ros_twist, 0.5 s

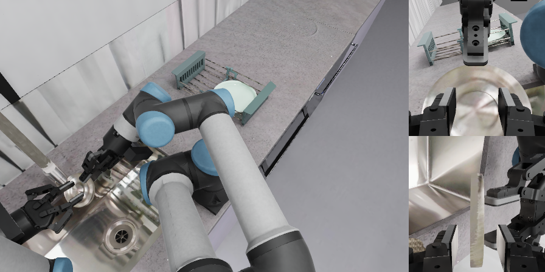R 226 -55 219, 21 80 -55, -12 58 80, 32. L 235 6 205, -6 -98 -21, -97 10 -22, 34. Camera -211 6 856, 35 -45 -82, -79 -61 0

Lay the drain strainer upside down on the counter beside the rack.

right_twist: {linear: {x: 0.003, y: 0.011, z: -0.008}, angular: {x: 0.00, y: 0.00, z: 0.01}}
right_gripper: {position: 0.016}
left_twist: {linear: {x: 0.000, y: 0.000, z: 0.000}, angular: {x: 0.00, y: 0.00, z: 0.00}}
left_gripper: {position: 0.020}
